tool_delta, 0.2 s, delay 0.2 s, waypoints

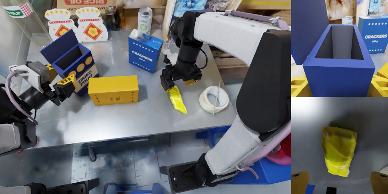R 163 486 273, 5 98 -18, 94 2 34, 73. L -215 423 265, 54 8 84, 84 1 -54, 50. Camera 551, 8 91 41, 100 -9 0

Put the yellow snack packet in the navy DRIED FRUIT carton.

R509500507502500509501 L500498500502500500490
